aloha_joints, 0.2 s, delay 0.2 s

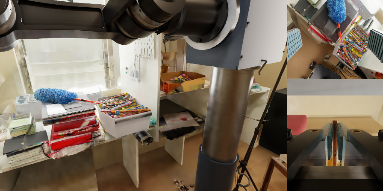R joints 8 55 -104 22 83 85, 646 -249 507, 95 -21 -24, -21 -98 1, 6. L joints -72 0 -106 76 -127 121, 297 493 616, 55 -2 -84, 50 -79 34, 84. Camera -302 599 517, 78 -54 -33, -57 -82 0
[-1.263, 0.006, -1.854, 1.321, -2.213, 2.109, 1.00, 0.139, 0.967, -1.822, 0.382, 1.457, 1.481, 0.07]

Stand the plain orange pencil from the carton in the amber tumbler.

[-1.263, 0.006, -1.854, 1.321, -2.213, 2.109, 1.00, 0.049, 0.848, -1.830, 0.191, 1.330, 1.488, 0.03]
